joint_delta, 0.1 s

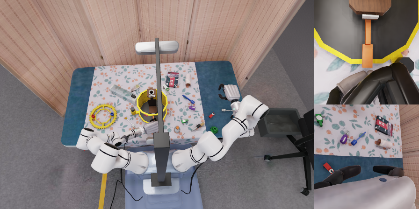R joints 44 -51 -33 -102 -59 96 15, 411 -412 261, 46 47 -75, 86 -4 50, 22, tips -7 99 117, -22 118 147, -26 82 95, -39 82 75, -57 86 66. L joints -36 -101 -10 -79 122 41 63, 306 27 25, 34 -11 -93, 2 -99 12, 0, tips 11 98 104, 37 111 135, 39 81 90, 54 82 79, 65 87 60. Camera -183 14 1245, 48 -2 -88, -6 -100 -2

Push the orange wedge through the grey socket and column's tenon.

R500500500500500500500505t500500500i500500500 L484495501524502510478500i500500500r500500500
